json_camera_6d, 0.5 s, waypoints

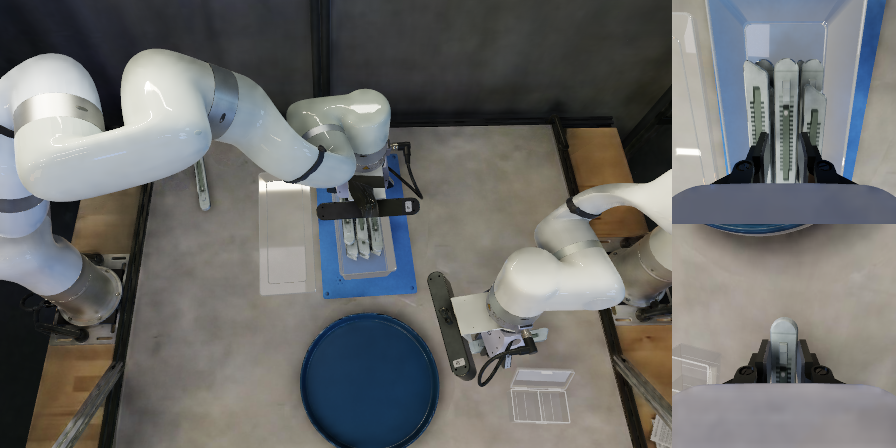R 274 216 921, 4 53 85, -18 -83 53, 23. L 46 -47 1023, 0 43 90, 100 -8 3, 26. Camera 978, -1 -43 -90
{"right": {"position": [0.274, 0.216, 0.921], "rotation": [-0.984, 0.168, -0.062, -0.175, -0.831, 0.528], "gripper": 0.023}, "left": {"position": [0.046, -0.047, 1.023], "rotation": [-0.088, -0.899, 0.428, 0.996, -0.081, 0.035], "gripper": 0.026}}

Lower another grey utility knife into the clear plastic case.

{"right": {"position": [0.273, 0.208, 0.904], "rotation": [-0.984, 0.165, -0.064, -0.174, -0.831, 0.528], "gripper": 0.000}, "left": {"position": [0.047, -0.056, 1.006], "rotation": [-0.088, -0.900, 0.427, 0.996, -0.083, 0.032], "gripper": 0.026}}
